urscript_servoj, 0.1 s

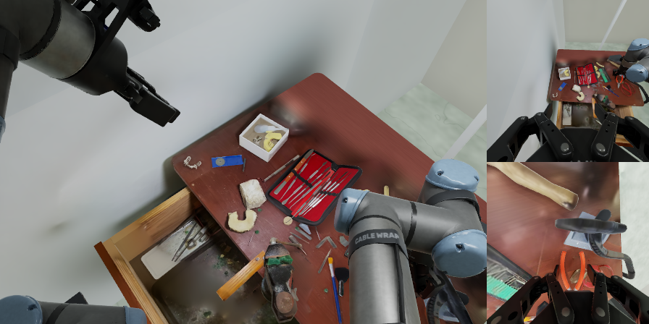R joints -56 -134 -73 -82 86 56, 625 -67 21, -23 -24 -94, -33 -89 31, 62. L joints -44 -53 -110 -85 71 41, 372 368 437, 48 2 -88, 2 -100 -1, 88. Camera 222 0 851, 35 41 -84, 76 -66 0
servoj([-0.9766, -2.3394, -1.2733, -1.4366, 1.5035, 0.9779]) # right
rq_move(73) # right
servoj([-0.7717, -0.9231, -1.9226, -1.4854, 1.2381, 0.7110]) # left
rq_move(0) # left

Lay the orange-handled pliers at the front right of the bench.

servoj([-0.9765, -2.3420, -1.2693, -1.4381, 1.5036, 0.9780]) # right
rq_move(188) # right
